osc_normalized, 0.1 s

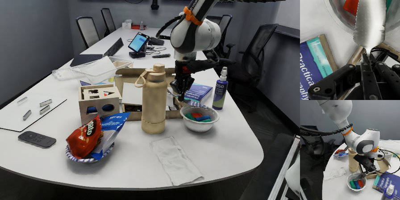R 503 -118 84, -3 0 -100, 14 99 0, 7. Camera 71 569 457, 60 -67 -44, -73 -68 3

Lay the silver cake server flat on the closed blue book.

[0.048, -0.101, 0.098, 0.000, 0.000, 0.000, 0.99]
